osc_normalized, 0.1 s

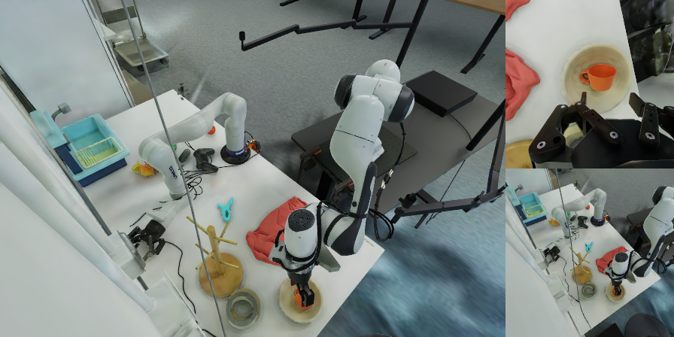R 634 369 93, 6 26 -96, 20 94 26, 74. Camera 912 525 1049, -35 -55 -76, -85 53 0

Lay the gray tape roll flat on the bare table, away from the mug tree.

[0.091, -0.008, 0.024, -0.033, -0.055, 0.041, -0.47]
